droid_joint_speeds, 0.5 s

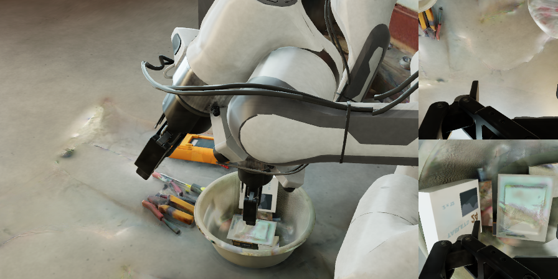R joints 28 2 17 -149 -17 146 42, 304 28 82, 5 -15 -99, -28 95 -15, 88. L joints 2 -64 9 -160 2 125 5, 346 319 402, 49 -1 -87, -2 100 -3, 88. Camera -38 843 896, 40 -71 -58, -87 -49 0

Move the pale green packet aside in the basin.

[-0.05, 0.04, 0.01, -0.07, 0.27, 0.21, -0.27, 0.00, 0.00, 0.00, 0.00, 0.00, 0.00, 0.00, 0.00, 0.00]
